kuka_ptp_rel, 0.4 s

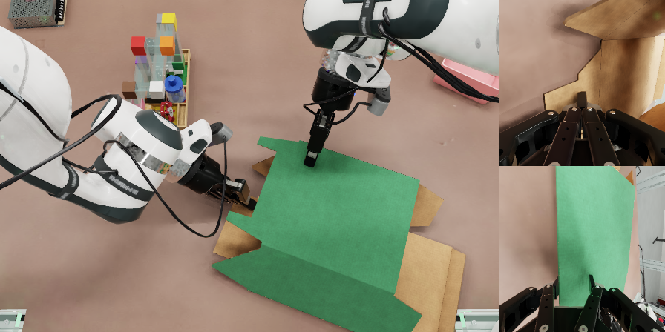R joints 57 31 -27 -109 44 104 118, 356 -139 100, -59 22 -77, -72 28 63, 50. L joints -33 37 -19 -121 -96 147 62, 283 -18 15, -26 -73 -64, -22 -60 77, 0. Camera 20 -6 834, 40 -1 -92, -1 -100 1

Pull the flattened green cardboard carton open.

R: PTP_REL {A1 0.88, A2 -1.26, A3 0.14, A4 -1.27, A5 -0.01, A6 0.63, A7 0.71}
R: GRIP(50.2)
L: GRIP(0.3)
